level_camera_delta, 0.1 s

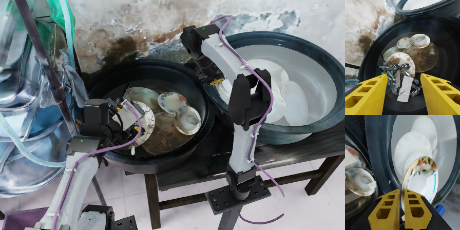R 161 712 783, 42 86 28, 89 -45 4, 5. L -136 716 591, 37 53 76, 68 40 -61, 58. Camera 945, 0 76 65, 100 0 0

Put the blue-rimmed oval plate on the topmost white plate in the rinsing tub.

R549496528495514497495 L561492543516539517490
